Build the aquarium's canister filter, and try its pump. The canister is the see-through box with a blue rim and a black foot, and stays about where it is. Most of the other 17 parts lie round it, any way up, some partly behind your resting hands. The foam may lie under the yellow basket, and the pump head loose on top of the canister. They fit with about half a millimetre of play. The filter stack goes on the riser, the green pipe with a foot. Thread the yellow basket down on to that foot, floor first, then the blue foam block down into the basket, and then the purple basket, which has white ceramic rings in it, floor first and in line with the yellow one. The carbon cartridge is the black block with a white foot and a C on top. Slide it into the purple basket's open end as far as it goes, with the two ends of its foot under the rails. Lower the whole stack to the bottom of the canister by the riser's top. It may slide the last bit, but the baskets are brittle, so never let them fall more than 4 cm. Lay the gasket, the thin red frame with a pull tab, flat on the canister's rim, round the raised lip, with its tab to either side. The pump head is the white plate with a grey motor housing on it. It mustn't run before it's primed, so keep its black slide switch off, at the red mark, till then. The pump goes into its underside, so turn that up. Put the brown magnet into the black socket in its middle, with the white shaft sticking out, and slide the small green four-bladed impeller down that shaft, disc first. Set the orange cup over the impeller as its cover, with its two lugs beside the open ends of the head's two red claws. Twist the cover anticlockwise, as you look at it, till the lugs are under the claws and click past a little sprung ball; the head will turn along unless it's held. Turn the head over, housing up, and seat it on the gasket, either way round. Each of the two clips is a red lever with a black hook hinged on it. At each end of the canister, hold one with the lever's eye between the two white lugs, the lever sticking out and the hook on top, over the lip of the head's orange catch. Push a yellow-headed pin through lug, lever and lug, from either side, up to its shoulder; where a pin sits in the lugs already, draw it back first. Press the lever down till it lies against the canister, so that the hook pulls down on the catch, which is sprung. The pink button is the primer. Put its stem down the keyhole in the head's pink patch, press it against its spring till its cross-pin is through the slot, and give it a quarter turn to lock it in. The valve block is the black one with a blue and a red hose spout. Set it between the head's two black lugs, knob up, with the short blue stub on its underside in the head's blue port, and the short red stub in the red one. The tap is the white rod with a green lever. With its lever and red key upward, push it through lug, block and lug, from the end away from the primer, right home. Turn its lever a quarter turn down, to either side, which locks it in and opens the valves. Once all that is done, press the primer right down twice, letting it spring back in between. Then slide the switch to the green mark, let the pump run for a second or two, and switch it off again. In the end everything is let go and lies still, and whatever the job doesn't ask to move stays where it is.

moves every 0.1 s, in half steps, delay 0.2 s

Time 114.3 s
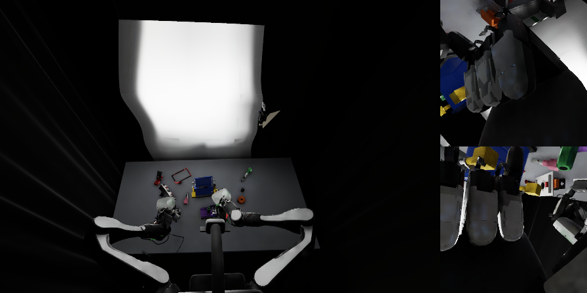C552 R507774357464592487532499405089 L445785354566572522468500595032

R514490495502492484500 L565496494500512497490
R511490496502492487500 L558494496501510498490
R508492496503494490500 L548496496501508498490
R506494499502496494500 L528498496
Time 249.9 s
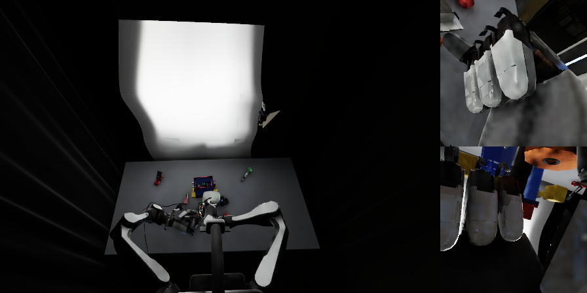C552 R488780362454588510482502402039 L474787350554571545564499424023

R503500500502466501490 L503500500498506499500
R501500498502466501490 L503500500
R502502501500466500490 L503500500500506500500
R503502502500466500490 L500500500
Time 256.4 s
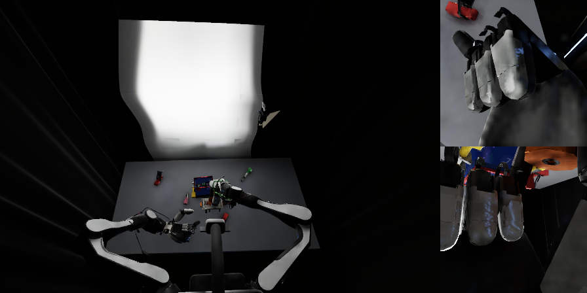C552 R499761363443573462514463408039 L474760338553523582541577451054

R512460507476532505490 L515480504538500516500
R511462508478532506490 L518482506539500515500
R510462507478530506490 L522494511540502513500
R508462506476530505490 L524508515539502515500
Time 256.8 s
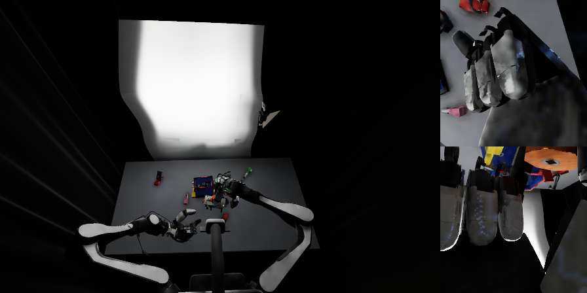C552 R502756364436567463497450413039 L476757338552511585533589469054

R508462506476530505490 L527516521539502512500
R510462507476530505490 L535514519541506509500
R511462506476530505490 L541510519539504505500
R510462507476530505490 L545504514540504500500
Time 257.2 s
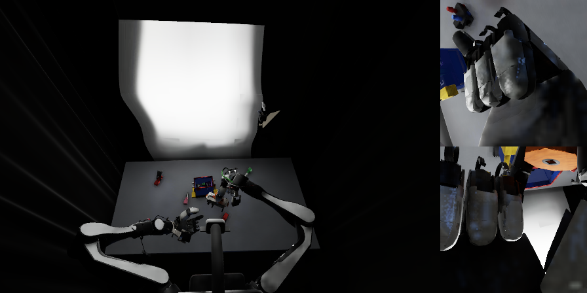C552 R506751365428561467480437425039 L480758342552492585524597494054

R511462508478532503490 L550494507539504495500
R511462508478532503490 L554486498540508493500
R502474504486518505490 L555476494540506490500
R495484504496506505490 L550472493535504487500
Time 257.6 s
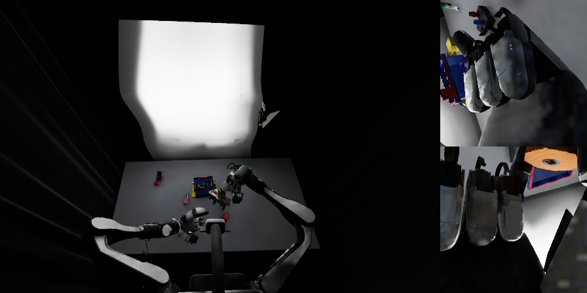C552 R511745366420555475465425444039 L489758344554468577525594522054

R490492500 L535480494523504490500
R488492499 L527482491517502490500
R488492499 L522482491516500489500
R488492499 L522480491516502489500
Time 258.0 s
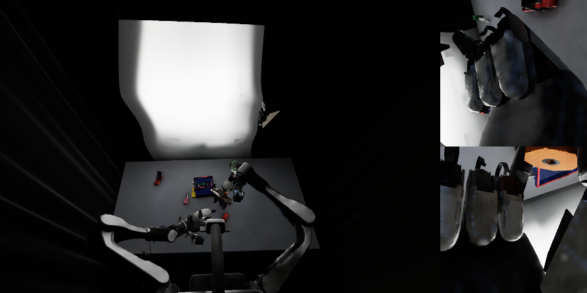C552 R512744367420555476463423447039 L496753343553451569531587538054

R491494498 L520484490514504491500
R493496500 L515486494510502493500
R496498499 L510494497506500495500
L509500494506500495500
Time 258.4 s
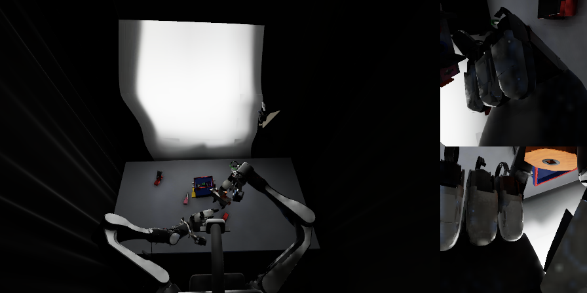C552 R511743367419554477464423447039 L499750342551443564536582545054

L512504491506500495500
L516504489508502493500
L517504490508502493500
L512502494505500496500
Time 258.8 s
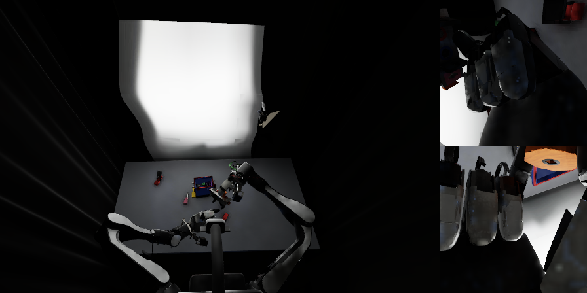C552 R510743367419553477465423447039 L500750341549438561538578549054

L505502496
hold
hold
hold
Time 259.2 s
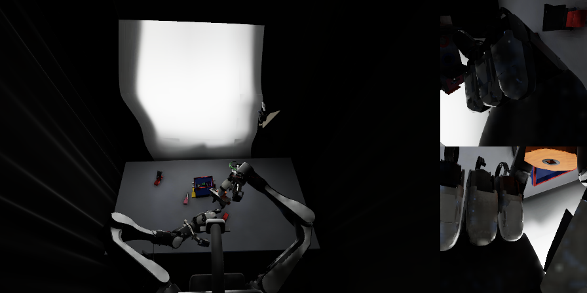C552 R510743367419553477465423447039 L501751340549436559539577551054

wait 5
L501500518496494495500
L502502534494488491500
L506504552492480484500
L509504557492478481500
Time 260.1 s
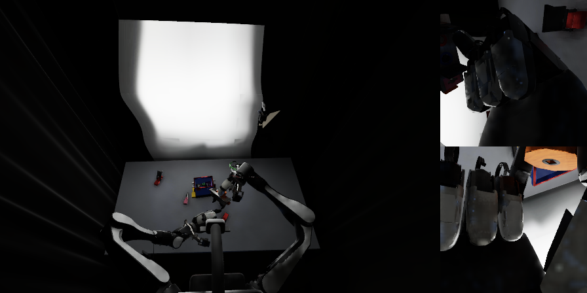C552 R510743367419553477465423447039 L502751343544436563540577550054

L509504537494486485500
L510502530496490489500
L509498532496490492500
L509496534496490492500
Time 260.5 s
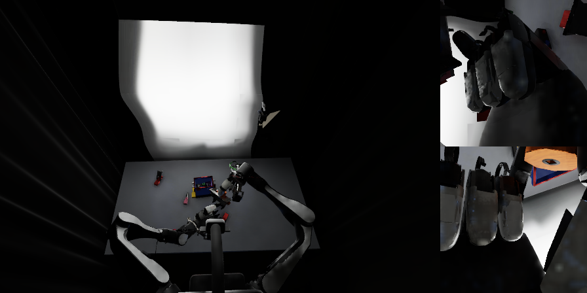C552 R510743367419553477465423447039 L502752350531435569542575552054

L507496528496492492500
L509488527498496496500
L510476530
L507480520500500500460
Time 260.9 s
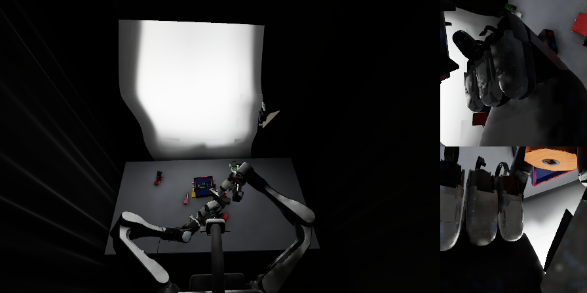C552 R510743367419553477465423447039 L504751356524436573542574552054

L500492510500500500460
L498500503499500502460
L499500502500500503465
L496502502502500501465
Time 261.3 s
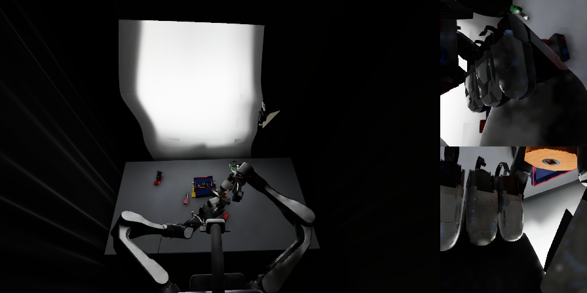C552 R510743367419553477465423447039 L505748359523435572543574552039

L496502502500500500465
hold
hold
hold
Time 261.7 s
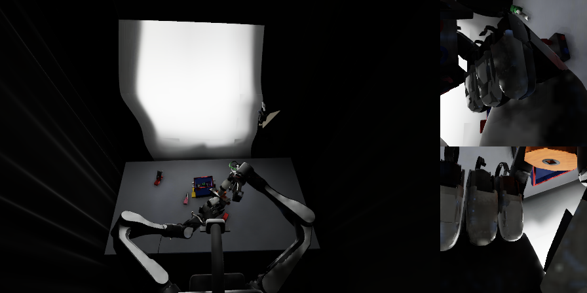C552 R510743367418553477465423447039 L505748359523435572543574552039

hold
R503500500500500500527
R502500501500500500527
R500500500500500500523
R500500500500500500513
R500500500500500500508 L502496501
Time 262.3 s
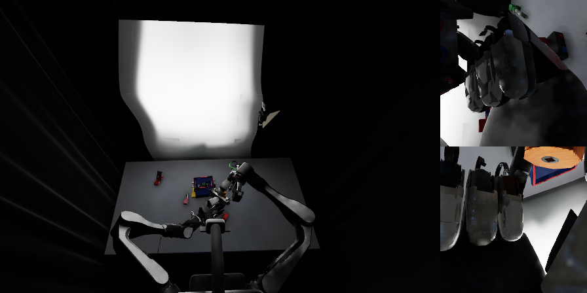C552 R510743367418553477465423447049 L505749359524436573542574552039

R500500500500500500506 L502496501
R500500500500500500505 L503496500
R500500500500500500505 L503496500
L501496498
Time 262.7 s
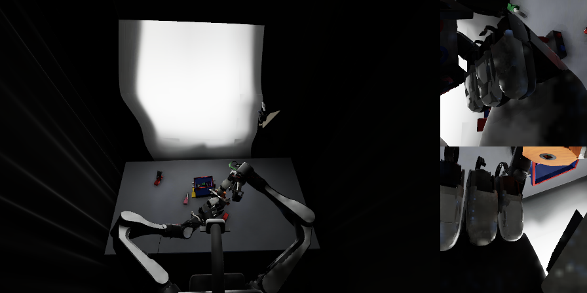C552 R510743367418553477465423447055 L505749359524436573542575552039

R516492505
R531484509
R527486508
R542478514
R556466515
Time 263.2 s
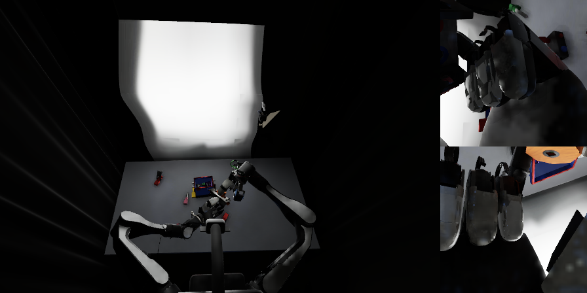C552 R512741367419553476466423446056 L505748359524436573542574552039

R542474514
R523488510
R506500502
hold
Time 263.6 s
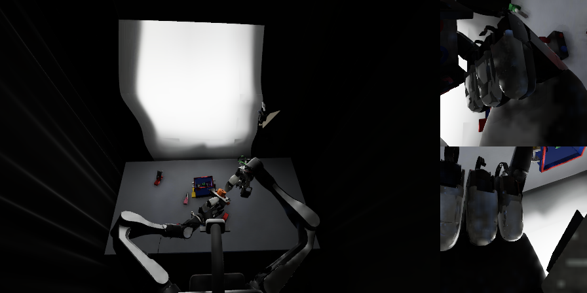C552 R520736370418553476466423446056 L505748359524436573542574552039

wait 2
L497482508499496494490
L495464514498494489490
L483458532495486481490
L474464548491480476490
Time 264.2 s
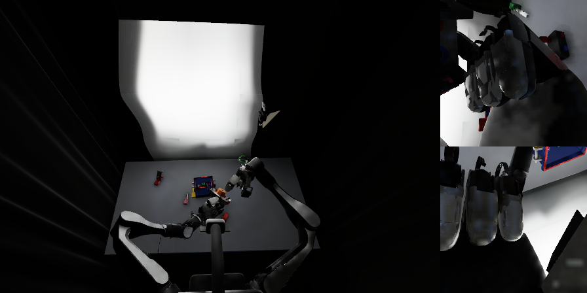C552 R520736370418553477465423447056 L504746361520436574543573552039

L468474556488478473490
L470478553488478473490
L469482551488478473490
L469482547486478472490
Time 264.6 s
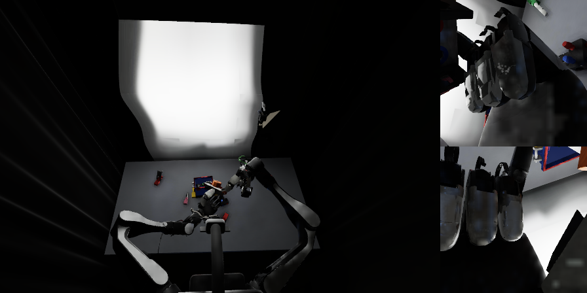C552 R520736370418553477465423447056 L499740369501439579548570553039

L469484544487478470490
L467486543487478470490
R496502499492502504537 L469490541487480470490
R491504498484502511537 L468490539487480470490
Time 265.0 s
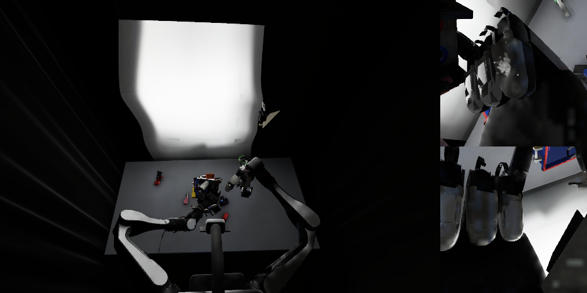C552 R520736370418553477465423447056 L492737378476450583553565555039

R490508500475504516529 L467490537489480472490
R493512500468508519516 L466492535490480470490
R493512502465510519510 L466494532489480469490
R492512504465510519507 L467496530489480469490
